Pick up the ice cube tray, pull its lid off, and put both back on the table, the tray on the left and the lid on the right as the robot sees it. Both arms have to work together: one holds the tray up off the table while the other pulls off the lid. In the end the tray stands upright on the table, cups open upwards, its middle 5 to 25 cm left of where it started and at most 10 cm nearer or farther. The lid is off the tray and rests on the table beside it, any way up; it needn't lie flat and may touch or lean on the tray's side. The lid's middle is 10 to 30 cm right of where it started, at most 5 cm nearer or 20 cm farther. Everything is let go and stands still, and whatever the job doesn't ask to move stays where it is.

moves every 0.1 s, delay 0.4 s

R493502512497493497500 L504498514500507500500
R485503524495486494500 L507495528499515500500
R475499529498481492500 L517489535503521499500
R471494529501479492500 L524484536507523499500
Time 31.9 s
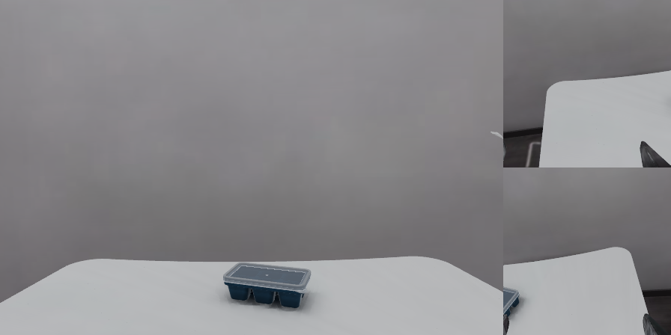C502 R570502325494523597598517502088 L434504327515525596598507482089

R481493519502486494500 L516486523507514500500
R480496517502487495500 L517492520506513500500
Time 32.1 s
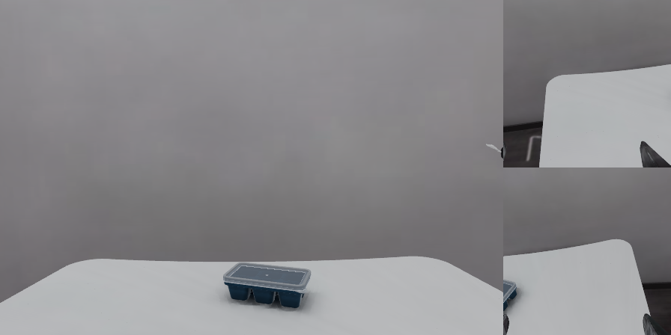C502 R569506327490531595599516505088 L433507329518531594598506479089

R475504519499484493500 L522502523503516500500
R480502514499487495500 L517501517503513500500
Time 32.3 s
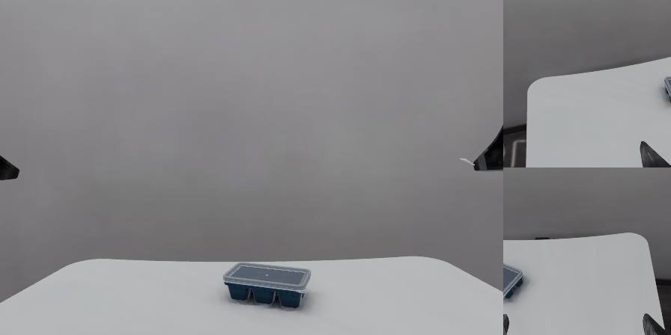C502 R565508332481536592598512515088 L437507335530532590594504467089

R480501514500487495500 L518499516504513500500
R475506518498484493500 L524506518502516500500
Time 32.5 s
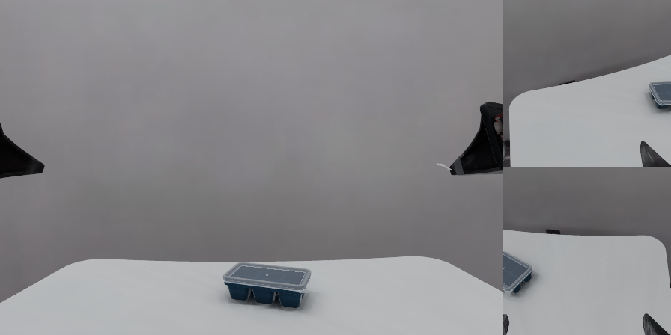C502 R561508337474538589596508525088 L441506341540530587590504457089

R480504513499487495500 L518505513502512500500
R479505512499487495500 L520505511503513499500
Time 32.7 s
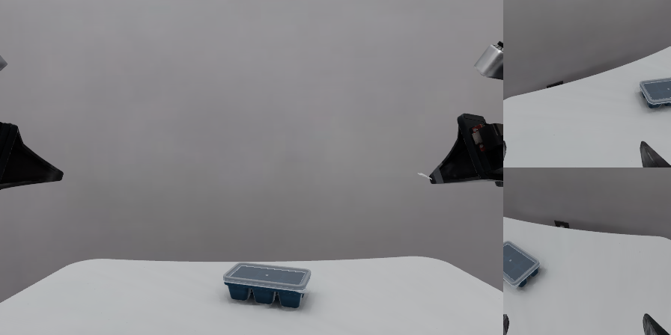C502 R558510339468542585595507532088 L443508344547531583587503450089

R474509515497484494500 L525509515502517499500
R480505511498487495500 L519507510502513500500
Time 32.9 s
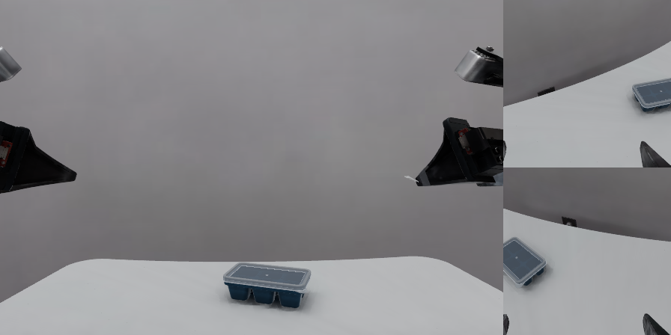C502 R554512342463544582592504539088 L447510347553530579582503444089

R480508510497486495500 L520508508502513500500
R475513513495484493500 L525513511501516500500
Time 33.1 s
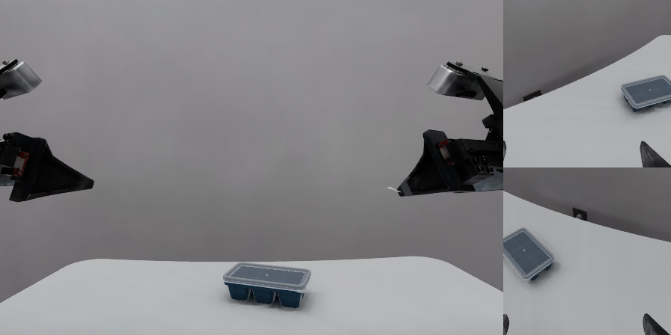C502 R550514344459548578589502546088 L450512349560530575578502437089

R480509508496487495500 L519509508501513500500
R480510507496487495500 L520510506500513500500
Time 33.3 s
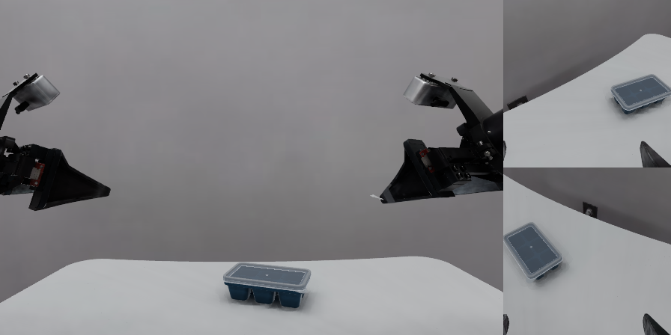C502 R546516347454551573585500553088 L455514352567530568571501430089

R475514511495484494500 L525515509500517500500
R480510508496487496500 L519513506499513500500
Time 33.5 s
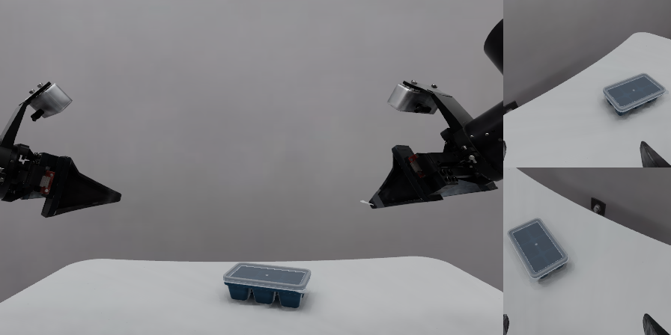C502 R543518350450555567580499560088 L458516354572530563565502424089

R480511506496486495500 L519513504499513499500
R475514510495483494500 L525515507500516499500
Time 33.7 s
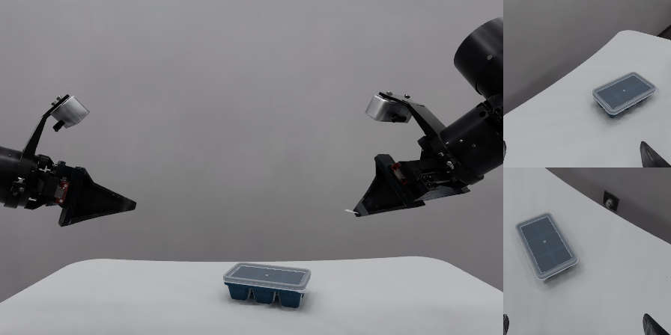C502 R539520352447559562575498566088 L462518356577529557559502419089

R480511505496487496500 L519512503499513500500
R482511502496488496500 L518511501499512500500
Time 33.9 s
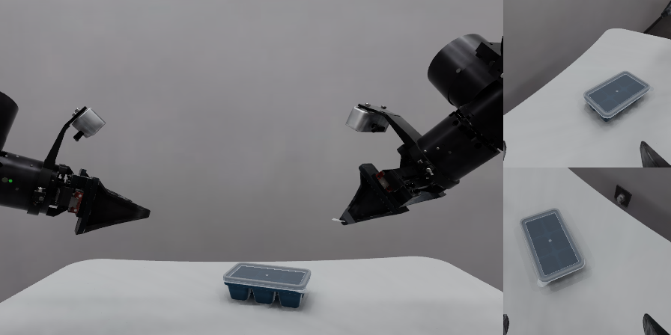C502 R534523355444563554568498573088 L467522358583530547549501413089

R482511505496487496500 L519512503499513499500
R480512506495486496500 L518514504499513499500
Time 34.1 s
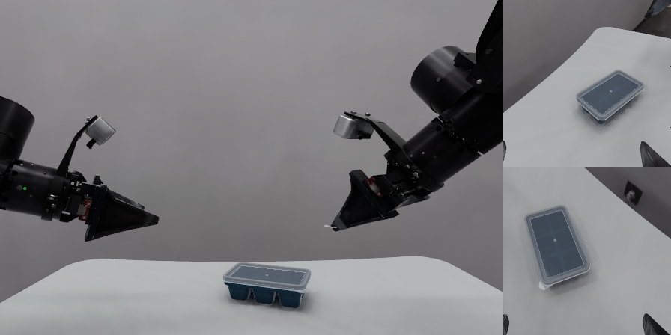C502 R531525357443566549563497577088 L470524360586529542544500410089

R488507500496491498500 L512507499499509499500
R490506498497492498500 L509505499500507500500
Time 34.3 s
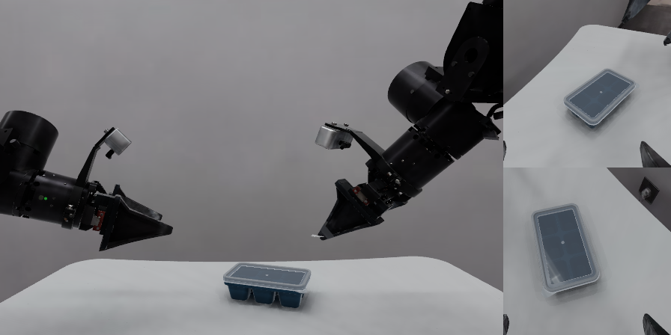C502 R528528358442569543557498582088 L474527360589530535536500407089

R490505500498493499500 L510505500500507500500
R489506500498493499500 L510507500499507499500
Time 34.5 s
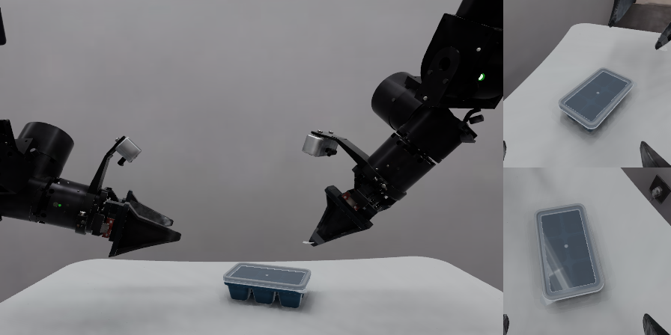C502 R524531361441573535549498587088 L478530362592529526528499404089

R490504499497493499500 L508505499499507499500
R491503499498494499500 L507503499500506499500
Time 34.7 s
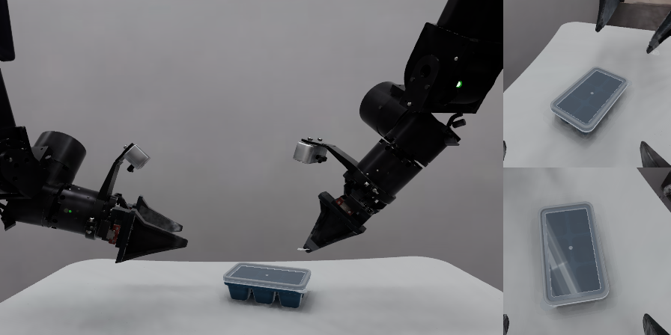C502 R523532361441574532547499588088 L479531362593530523525499403089

R492503499498494500500 L507503498500505499500
R492504499498494500500 L507503498499505499500
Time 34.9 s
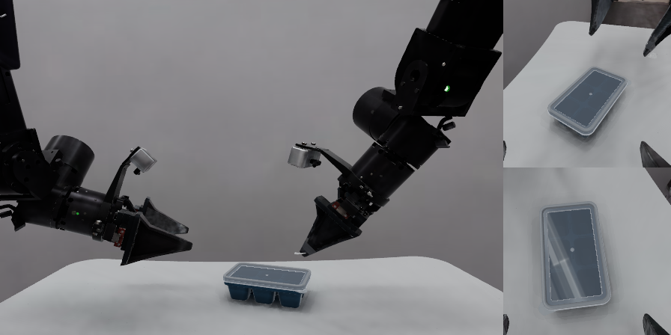C502 R522533361441575529544499590088 L481532363593530520521499402089

R493503499498495500500 L507503499499505499500
R494500497498496500500 L504501499499504499500
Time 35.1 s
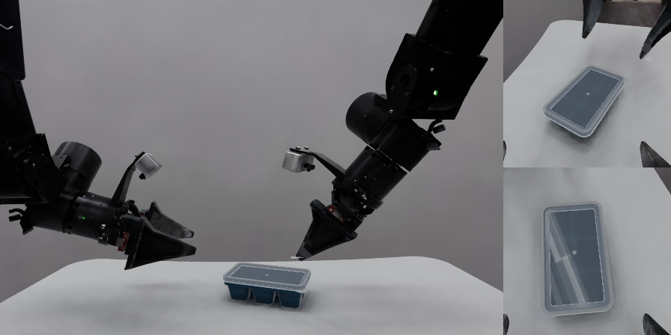C502 R520535362442577527541500591088 L483534363594530517518498402089

R495499497498497501500 L502500497499503499500
R497498497 L501498497
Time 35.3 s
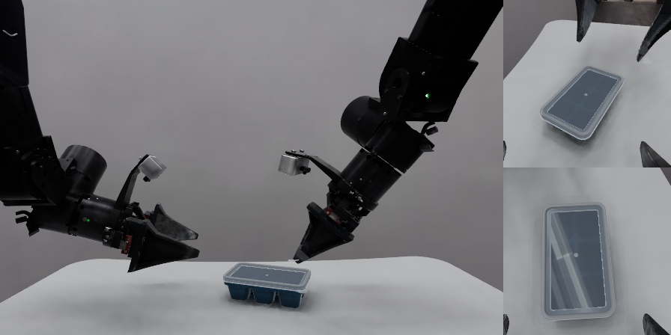C502 R519536362442577524539500592088 L484535364594530514516498401089

R497498497 L501498498
R497497497 L500498498
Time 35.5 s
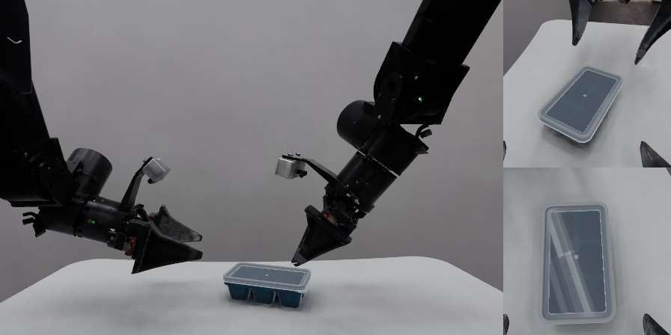C502 R518537363442578523537500593088 L485535364595530512513498401089

R497498497 L500498498
R498498498 L500498498
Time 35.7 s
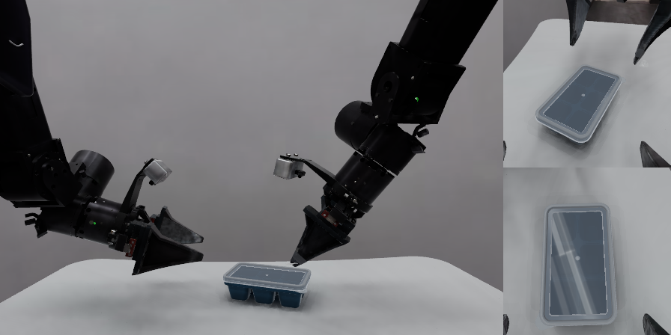C502 R518537363442579522536501593088 L485536364595530511512498401089

R499498499
hold
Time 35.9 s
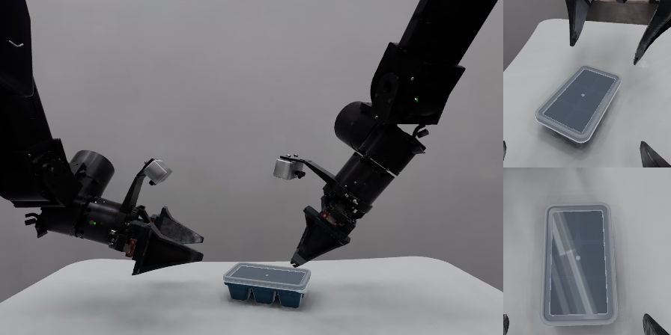C502 R518537362442579521536501593088 L485536364595529511512498401089

hold
hold
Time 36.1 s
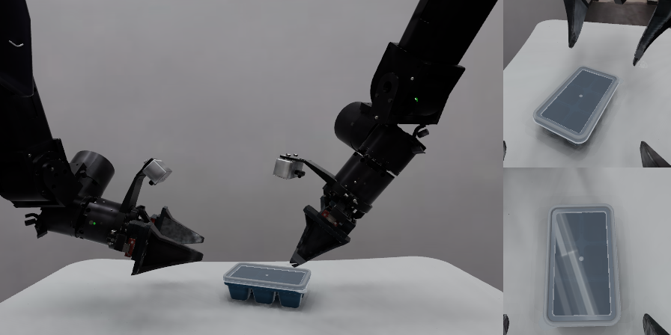C502 R518537362441578520535502594088 L485536363595529510511497401089

R493508504
R488515507
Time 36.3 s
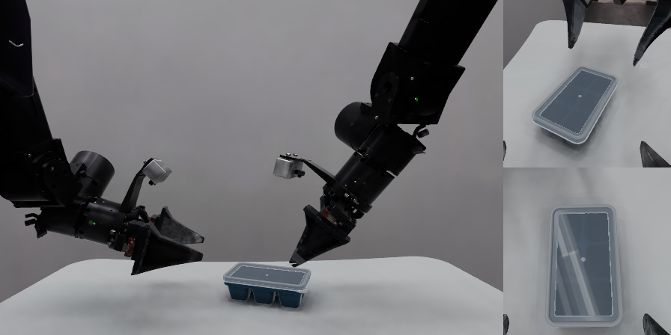C502 R517537362441578520535502594088 L485536363595529510511497401088

R488518507
R491515506
R492512507
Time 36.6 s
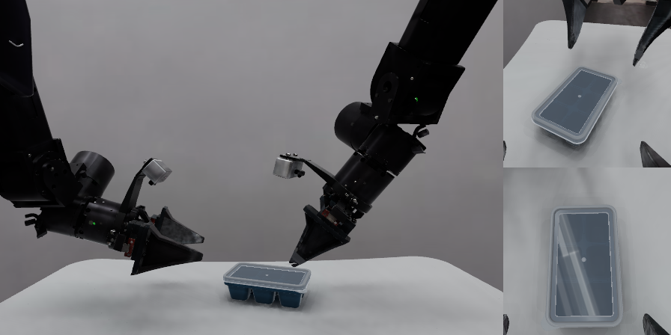C502 R517537362441578520534502594088 L485536363595529510511497401088

R493512505
R495511504
